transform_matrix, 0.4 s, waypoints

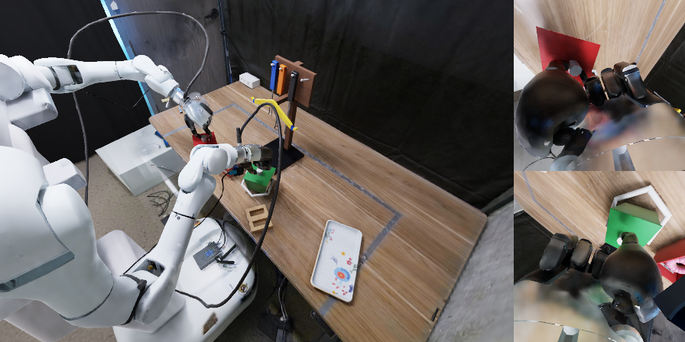R 494 -85 126, 22 -12 -97, -97 4 -22, 39, tips -26 -136 245, -23 -186 245, -5 -142 145, 21 -138 143, 37 -147 131. L 427 236 106, 6 5 -100, 66 -75 0, 22, tips -42 150 229, -42 184 228, -20 154 132, 0 155 130, 15 166 116. Camera 142 -497 750, 40 50 -76, 77 -64 -1
right matrix: -0.064 -0.974 0.216 0.494 -0.992 0.039 -0.117 -0.085 0.106 -0.221 -0.969 0.126; gripper: 0.039; thumb: -0.026 -0.136 0.245; index: -0.023 -0.186 0.245; middle: -0.005 -0.142 0.145; ring: 0.021 -0.138 0.143; little: 0.037 -0.147 0.131
left matrix: 0.748 0.662 0.055 0.427 0.660 -0.750 0.051 0.236 0.075 -0.001 -0.997 0.106; gripper: 0.022; thumb: -0.042 0.150 0.229; index: -0.042 0.184 0.228; middle: -0.020 0.154 0.132; ring: 0.000 0.155 0.130; little: 0.015 0.166 0.116

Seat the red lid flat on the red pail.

right matrix: 0.038 -0.907 0.419 0.463 -0.991 -0.088 -0.101 -0.142 0.128 -0.412 -0.902 0.144; gripper: 0.034; thumb: -0.025 -0.138 0.245
left matrix: 0.551 0.833 0.047 0.440 0.830 -0.553 0.068 0.163 0.083 0.002 -0.997 0.142; gripper: 0.000; middle: -0.020 0.155 0.132; ring: 0.000 0.156 0.130
